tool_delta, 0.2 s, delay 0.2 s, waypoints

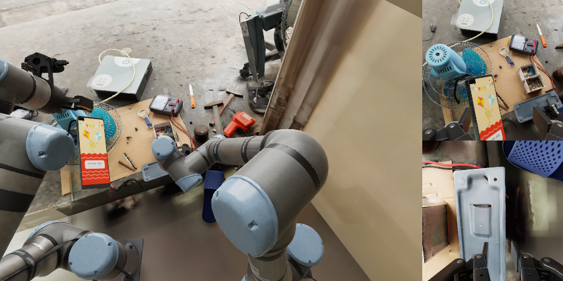R -180 890 459, -9 97 24, 33 26 -91, 36. L -414 516 469, -2 88 48, 100 0 4, 87. Camera 938, 0 82 57, 100 0 0

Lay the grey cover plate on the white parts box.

R501508520501500498494
